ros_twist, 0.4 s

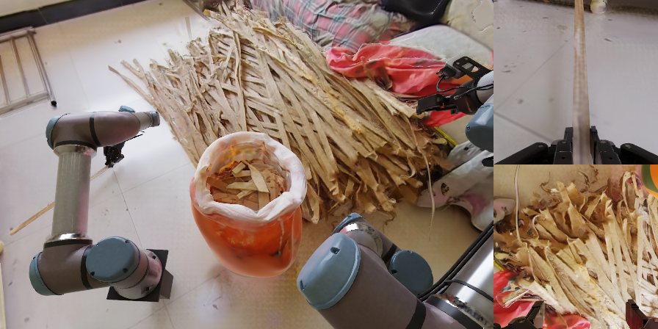R 379 -442 745, 51 1 -86, -4 100 -1, 88. L 570 778 51, -61 38 -69, 54 84 -1, 21. Camera -150 50 1265, 53 0 -85, 5 -100 2

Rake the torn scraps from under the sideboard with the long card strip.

right_twist: {linear: {x: 0.000, y: 0.000, z: 0.000}, angular: {x: 0.00, y: 0.00, z: 0.00}}
right_gripper: {position: 0.088}
left_twist: {linear: {x: -0.014, y: 0.009, z: -0.018}, angular: {x: -0.08, y: -0.13, z: -0.01}}
left_gripper: {position: 0.000}
